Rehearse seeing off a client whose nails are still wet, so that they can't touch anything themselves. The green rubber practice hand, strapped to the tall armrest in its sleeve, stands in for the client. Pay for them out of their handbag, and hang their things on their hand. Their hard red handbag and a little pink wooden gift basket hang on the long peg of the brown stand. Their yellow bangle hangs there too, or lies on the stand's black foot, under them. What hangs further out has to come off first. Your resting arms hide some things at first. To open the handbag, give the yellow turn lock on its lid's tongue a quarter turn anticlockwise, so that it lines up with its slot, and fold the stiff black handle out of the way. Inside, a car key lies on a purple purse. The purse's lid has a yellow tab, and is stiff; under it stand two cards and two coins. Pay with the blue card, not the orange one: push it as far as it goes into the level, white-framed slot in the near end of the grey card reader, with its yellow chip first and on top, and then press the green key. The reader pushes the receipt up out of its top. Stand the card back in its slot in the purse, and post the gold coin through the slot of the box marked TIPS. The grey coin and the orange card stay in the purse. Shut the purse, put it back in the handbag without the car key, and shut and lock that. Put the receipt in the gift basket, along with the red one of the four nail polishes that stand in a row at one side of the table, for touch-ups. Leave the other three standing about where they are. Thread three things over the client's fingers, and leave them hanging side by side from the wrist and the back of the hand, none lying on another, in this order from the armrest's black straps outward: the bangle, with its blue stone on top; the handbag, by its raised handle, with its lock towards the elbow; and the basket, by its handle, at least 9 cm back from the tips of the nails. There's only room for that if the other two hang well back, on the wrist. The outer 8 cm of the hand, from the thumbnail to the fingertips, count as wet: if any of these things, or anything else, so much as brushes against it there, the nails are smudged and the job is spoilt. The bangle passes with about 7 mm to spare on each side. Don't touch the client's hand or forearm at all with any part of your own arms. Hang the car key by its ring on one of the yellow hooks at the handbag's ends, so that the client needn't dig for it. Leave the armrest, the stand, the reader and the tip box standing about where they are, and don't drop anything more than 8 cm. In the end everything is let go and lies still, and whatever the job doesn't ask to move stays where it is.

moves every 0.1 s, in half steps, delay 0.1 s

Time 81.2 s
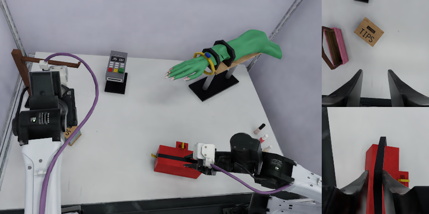C553 R554673321416550521502465593021 L462654345485571569598500521040

R504522492558514495500
R504522494558514497500
R506522496558514499500
R506520502558516499500
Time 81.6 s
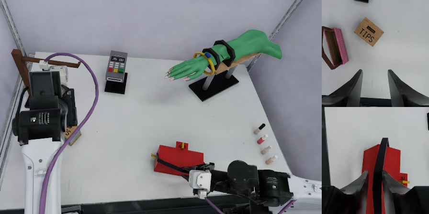C553 R553679315417546532499442582021 L462654345485571569598500521040

R506518502560516501500
R506520502558516501500
R506522502556514501500
R506512510544514504500
